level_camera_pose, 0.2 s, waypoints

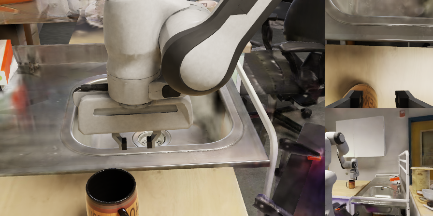R -47 458 589, 0 100 0, 100 0 10, 37. Camera 751, 0 54 84, 100 0 0
R488615397500600500600500510037

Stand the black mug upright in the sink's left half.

R488608383500600500600500509037
